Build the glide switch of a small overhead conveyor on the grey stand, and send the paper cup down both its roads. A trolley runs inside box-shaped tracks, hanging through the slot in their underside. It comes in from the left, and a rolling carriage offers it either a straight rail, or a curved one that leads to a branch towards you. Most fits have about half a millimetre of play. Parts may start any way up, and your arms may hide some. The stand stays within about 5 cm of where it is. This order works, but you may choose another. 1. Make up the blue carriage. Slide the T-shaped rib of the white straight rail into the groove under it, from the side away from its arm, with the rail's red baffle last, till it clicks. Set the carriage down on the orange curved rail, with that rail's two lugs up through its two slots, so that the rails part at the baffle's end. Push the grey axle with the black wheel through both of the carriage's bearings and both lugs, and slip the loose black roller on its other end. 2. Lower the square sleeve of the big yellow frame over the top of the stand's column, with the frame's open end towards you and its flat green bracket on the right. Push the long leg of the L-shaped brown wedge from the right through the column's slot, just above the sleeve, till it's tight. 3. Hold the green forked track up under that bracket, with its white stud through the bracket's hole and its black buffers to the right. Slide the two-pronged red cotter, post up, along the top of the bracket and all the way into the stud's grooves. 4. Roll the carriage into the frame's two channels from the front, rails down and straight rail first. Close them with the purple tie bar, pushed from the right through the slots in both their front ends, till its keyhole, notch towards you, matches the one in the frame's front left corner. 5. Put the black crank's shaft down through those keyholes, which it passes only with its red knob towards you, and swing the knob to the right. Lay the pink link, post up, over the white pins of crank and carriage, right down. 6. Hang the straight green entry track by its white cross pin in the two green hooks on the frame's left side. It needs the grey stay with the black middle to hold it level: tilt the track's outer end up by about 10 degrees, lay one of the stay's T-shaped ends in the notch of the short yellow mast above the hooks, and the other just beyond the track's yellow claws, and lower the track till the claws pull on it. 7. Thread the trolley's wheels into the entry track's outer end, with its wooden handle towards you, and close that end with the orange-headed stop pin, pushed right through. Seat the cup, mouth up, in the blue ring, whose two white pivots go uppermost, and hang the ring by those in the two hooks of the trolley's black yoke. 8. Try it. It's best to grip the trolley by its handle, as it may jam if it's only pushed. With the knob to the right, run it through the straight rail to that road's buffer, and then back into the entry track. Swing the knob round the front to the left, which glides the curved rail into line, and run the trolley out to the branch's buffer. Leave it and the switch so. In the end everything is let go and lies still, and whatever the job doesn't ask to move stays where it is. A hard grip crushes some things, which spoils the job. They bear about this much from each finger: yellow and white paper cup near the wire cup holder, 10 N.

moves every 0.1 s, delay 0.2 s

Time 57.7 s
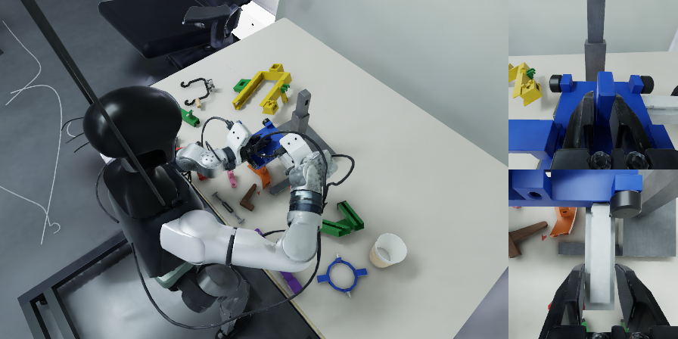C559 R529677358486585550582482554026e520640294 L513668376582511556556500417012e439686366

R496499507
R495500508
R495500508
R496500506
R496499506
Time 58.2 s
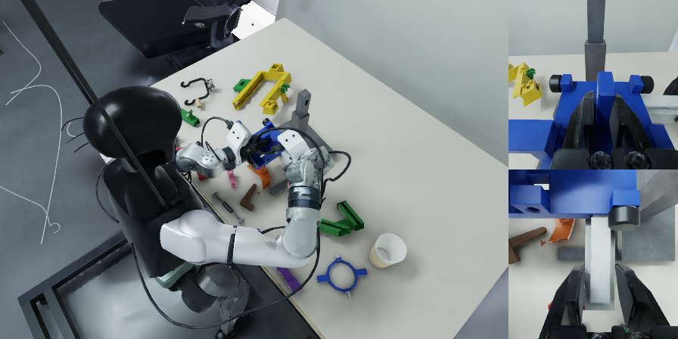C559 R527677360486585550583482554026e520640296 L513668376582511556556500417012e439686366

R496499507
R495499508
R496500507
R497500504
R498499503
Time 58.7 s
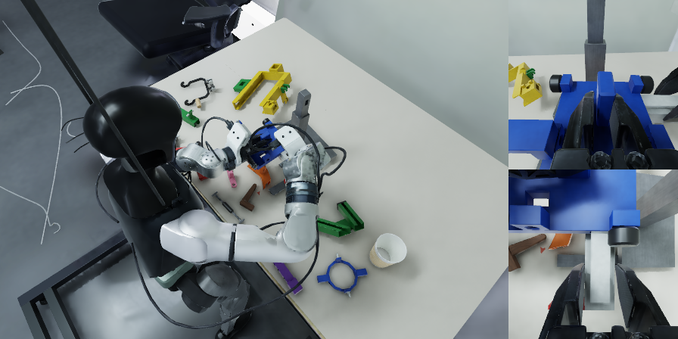C559 R525677363486585550583482554026e520640298 L513668376582511555556500417012e439686366

R499499502
hold
hold
hold
hold
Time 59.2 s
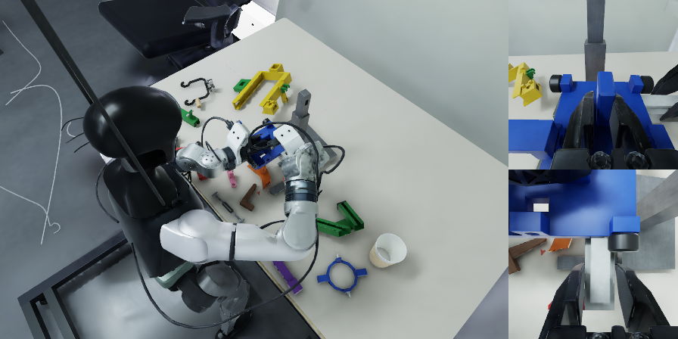C559 R525677363486585550583482554026e520640299 L513668376582511555556500417012e439686366

hold
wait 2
R500500499500500500514
R501500499500500500512
R501500499500500500510
R501502497
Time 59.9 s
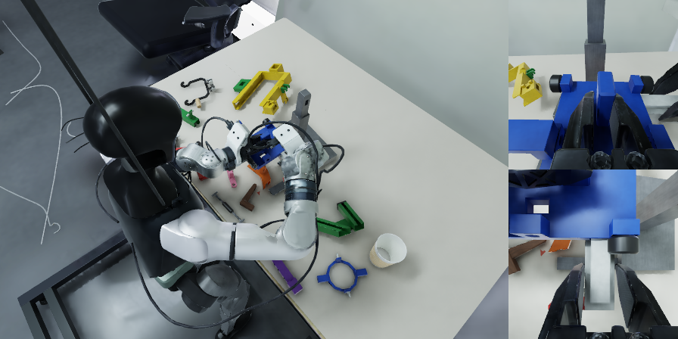C559 R525677364486585551582481554036e520640299 L513669376582512555556501417012e438686366

R501502498
R501502498
R500502499
hold
hold
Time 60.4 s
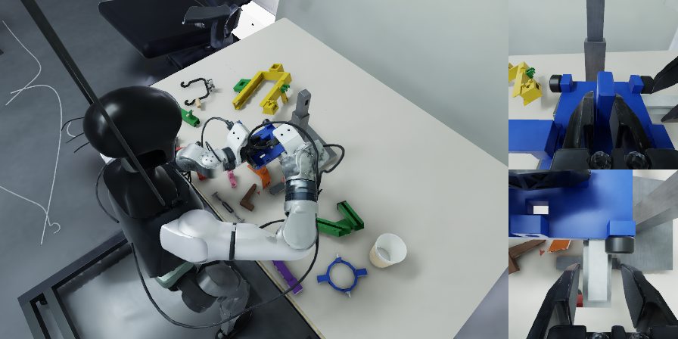C559 R525677364486585550582482554036e520640299 L513669376582511555556501417012e438686366

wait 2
R500497498
R500495497
R501492495
R501489495500501500500
R502486496
R502486497
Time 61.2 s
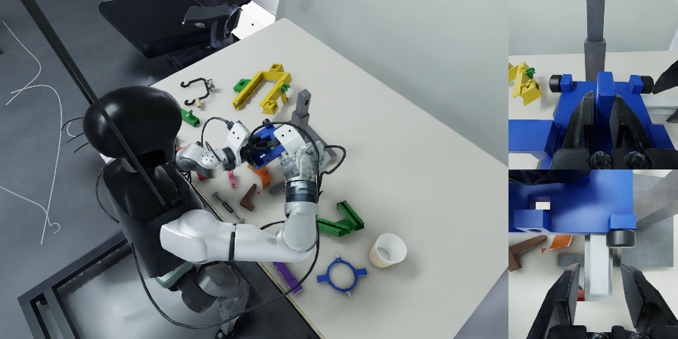C559 R526675362487585550583482553036e520639298 L513669376582511555556500417012e438686366

R502486497
R503487497
R503487497
R502486498
R502486497
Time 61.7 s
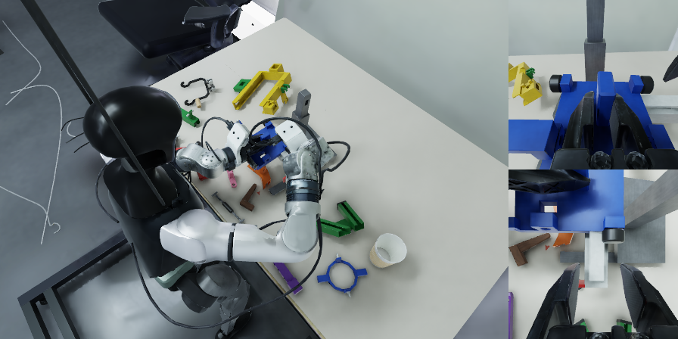C559 R526670361486586550582482554036e520636297 L513669376583511555556500417012e438686366

R502487497501501501500
R501490496502501504500
R499490496504501506500
R498490497505501506464
R497491497505501506464
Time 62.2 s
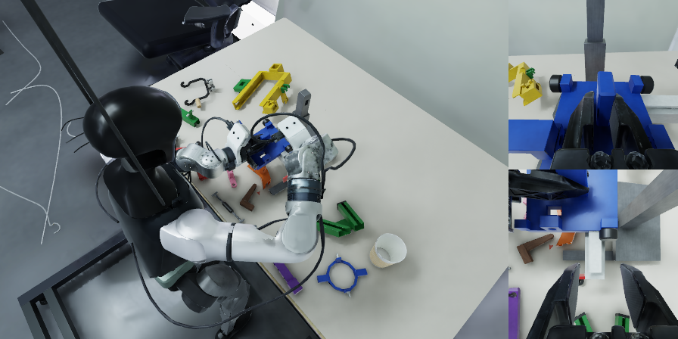C559 R526665359484584552583484553036e520634296 L513669376583511555556500417012e438686366

R497491497505500506478
R497491496505500506500
R497490496506500506500
R498489496506501506500
R498488496506501506500
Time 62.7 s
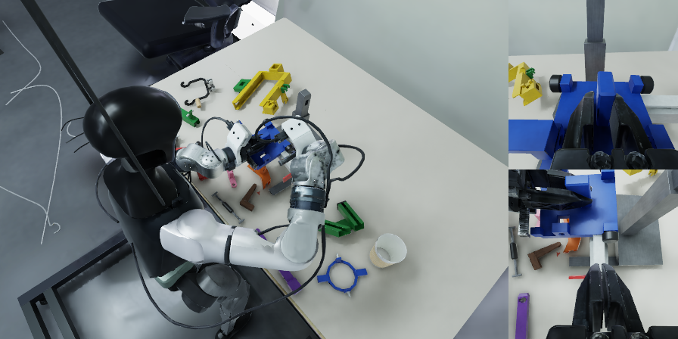C559 R525661357477579558585488550000e520634292 L513669376583511555556500417012e438686366

R497487496506500506500
R497484493511500511500
R497480492516499516500
R501496500520500521500
R505512511522500524500
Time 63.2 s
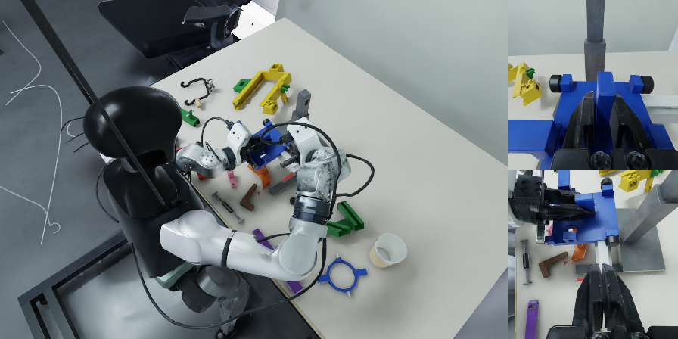C559 R525657354468567567588494548000e519637288 L513669376583511555556500417012e438686366

R508520511519502521500
R511515507516505515500
R510509502512505509500
R507507501509504507500
R506506500507504506500
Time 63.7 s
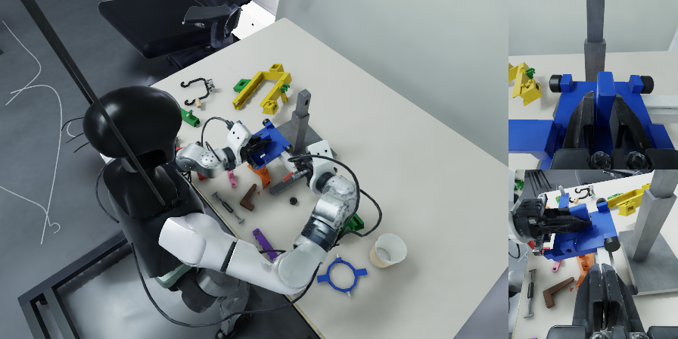C559 R527665356455538581589510544000e518647285 L513669376583511555556500417012e438686366

R506507499505504506500
R505508499505504506500
R505508498505504505500
R505508497505504505500
R506508497505504505500
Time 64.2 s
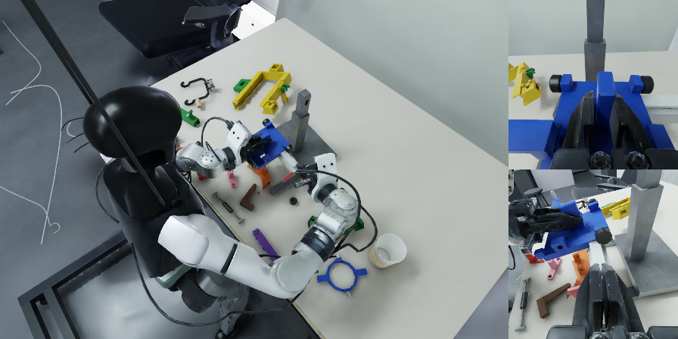C559 R529670355457529586590515540000e517652284 L513669376583511555556500417012e438686366

R505508497505505505500
R505508496504505505500
R504507497504504504500
R503506498504504504500
R501504501503503503500
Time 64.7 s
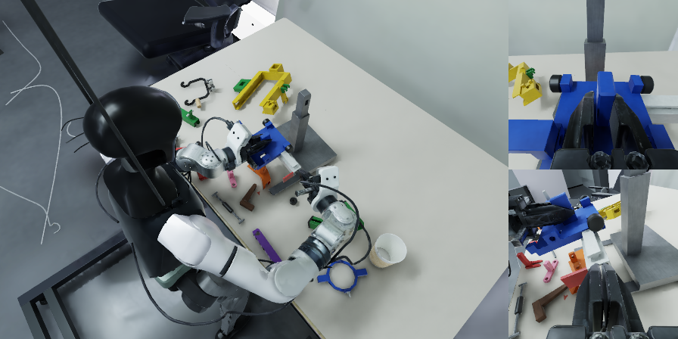C559 R531674354461521590592520535000e515656283 L513669376583511555556500417012e438686366

R499501504502502502500
R498499504
R498499502
R498499501
hold
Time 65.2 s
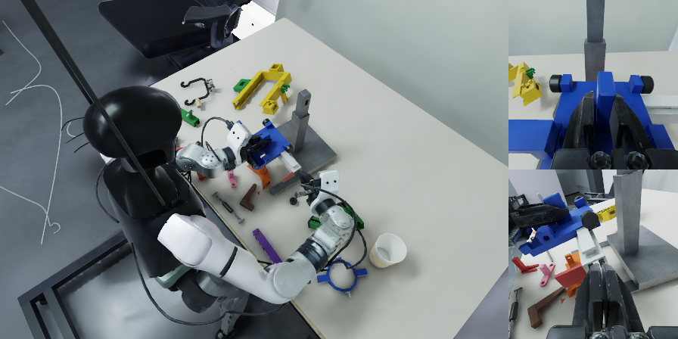C559 R531676354464518591592521533000e514658283 L513669376583511555556500417012e438686366

hold
R498499502
R497499503
R495500505
R494500507
R494501508
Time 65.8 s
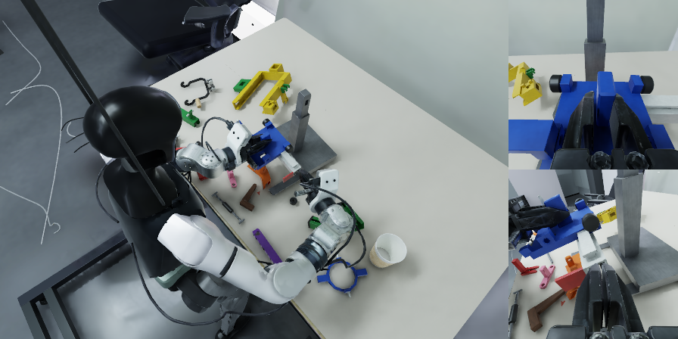C559 R531675355464518592592520532000e514658283 L513669376583511555556500417012e438686366

R494501508
R495500506
R494501506
R494501507
R493500508
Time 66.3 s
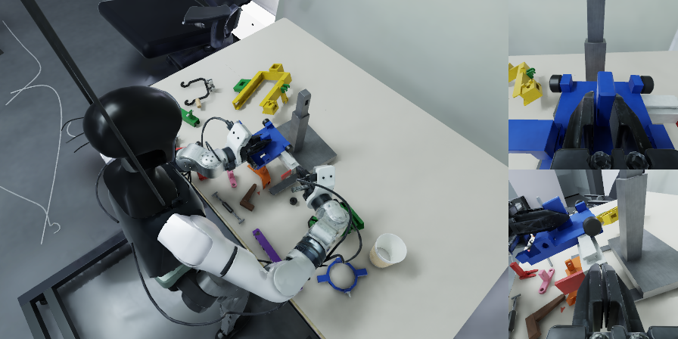C559 R529675358464517592592521532000e514658284 L513669376582511555556501417012e438686366

R493500508
R494500506
R494501506
R494501506
R493501508
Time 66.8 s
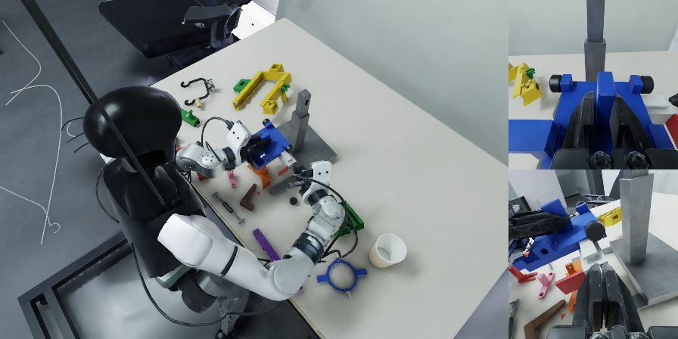C559 R527675361464517592592521532000e514659285 L513669376582511555556500417012e438686366

R493500508
R494500506
R495501506
R494501507
R493501508
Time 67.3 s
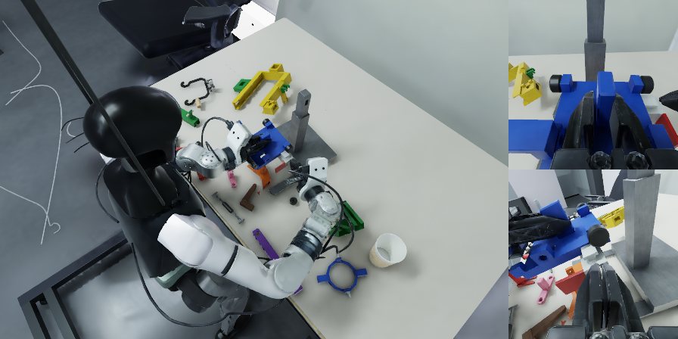C559 R526675363464517592592521532000e515659286 L513669376582511555556500417012e438686366

R493501508
R494501506
R494501506
R493501507
R491501508
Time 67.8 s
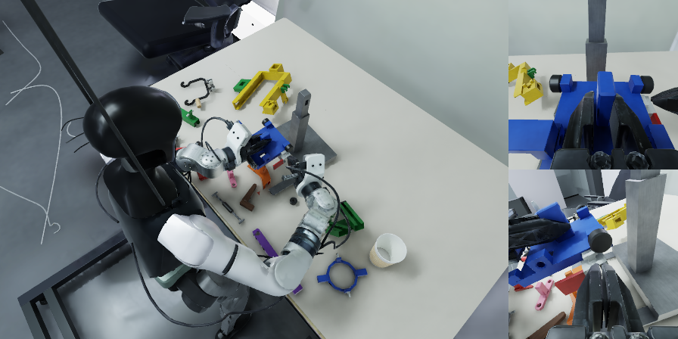C559 R524675366465517592593521531000e515660287 L513669377582511556556501417012e438686366

R491500508
R493500507
R494500505
R494501503 L501500498
R495500502 L501501497
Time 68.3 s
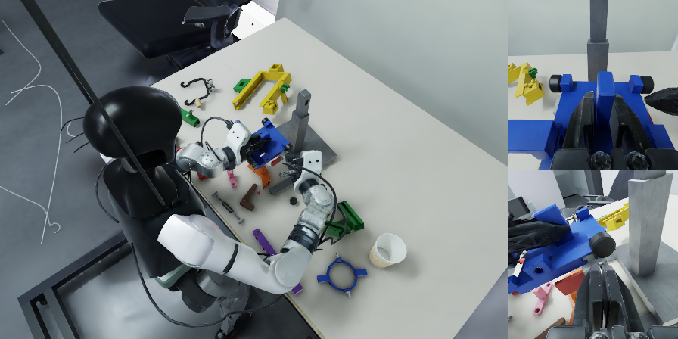C559 R523675368465518592593521531000e515660288 L512668377581511557557501418012e438686366

R495500502 L501501497
R495500502 L501500497
R495500502 L501500498
R500500500500500500500
hold
L501500498
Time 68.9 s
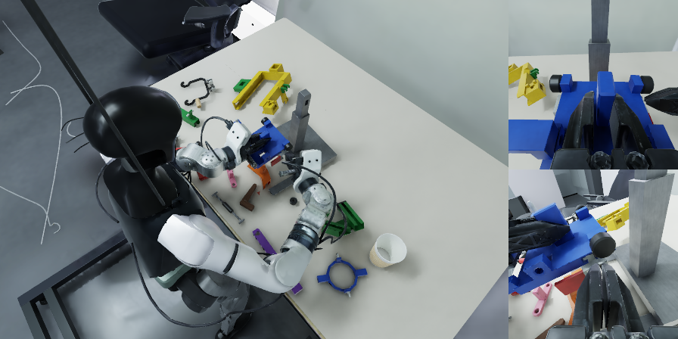C559 R523675368465518592593521531000e515660288 L512668377581511557557501418012e438686366

L501500498
R501500498 L501500500
R502500495 L500500502500499500490
R504501492
R506501489
R507502487 L499500502
R508501486 L498501504
R508501487 L498501504
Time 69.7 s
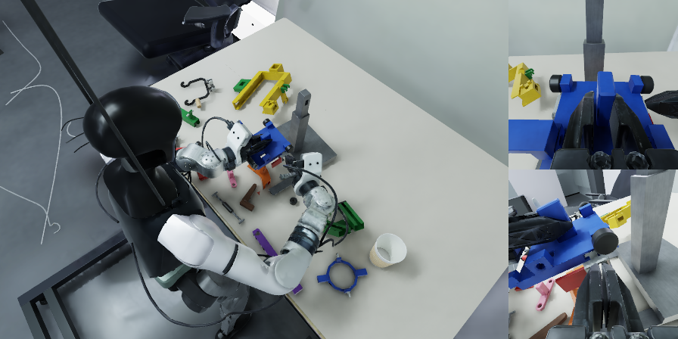C559 R523676365464518591592521532000e515660287 L513668376583511554555500416012e438686366

R508501488 L499501504
R506501491502501497500 L499501503
R505500493502502494500 L500501502
R504499496503502492500
R503498498503501491500
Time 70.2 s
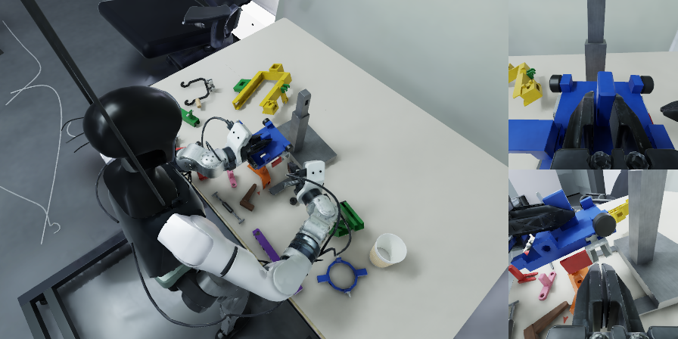C559 R525678361464518592593519532000e514660284 L513668377582511556556501417012e439686366

R503498499503501491525
R502499499503502491525
R502499499503502491518
R502498498503502491500
R503498498502502491500
